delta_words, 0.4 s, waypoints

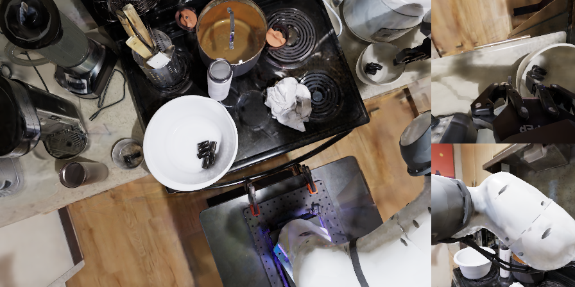R 649 888 346, -12 99 -2, -98 -12 -15, 35. Camera 916, 0 100 7, 100 0 0

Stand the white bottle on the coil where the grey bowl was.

R left 93 up 112 near 18 tipright 1 close 1
